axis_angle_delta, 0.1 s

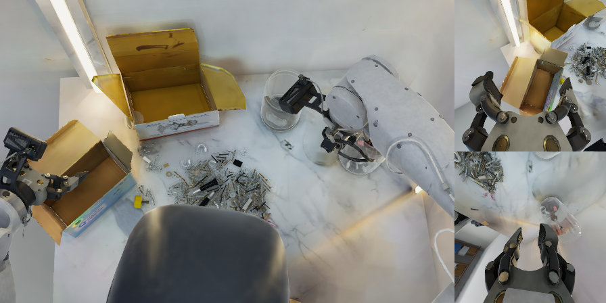R 475 -191 215, 1 0 -100, 84 -54 0, 33. L 357 349 194, 80 -21 -57, -27 -96 -3, 121. Camera 89 -36 1273, 30 5 -95, 16 -99 0

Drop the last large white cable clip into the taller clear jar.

right position: -3.3 5.8 -1.2; rotation: 0.88 -0.34 -0.32 1.6; gripper: 3.2
